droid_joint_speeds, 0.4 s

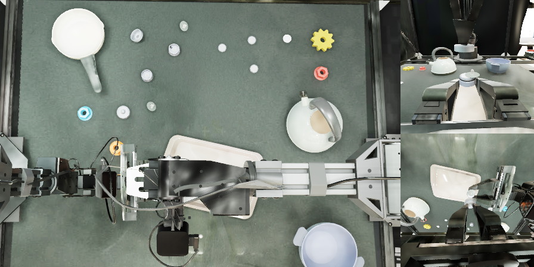R joints 0 33 -37 0 94 -90, 6 34 168, -1 -2 -100, 0 100 -2, 8. L joints -2 27 59 -1 -90 1, 1 42 96, 1 -100 8, -100 -1 0, 24. Camera 7 17 856, 11 -3 -99, 0 -100 3

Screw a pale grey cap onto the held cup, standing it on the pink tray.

[-0.01, -0.01, 0.15, 0.00, -0.14, 0.00, 1.00, 0.00, 0.00, 0.00, 0.00, 0.00, 0.00, 0.70]
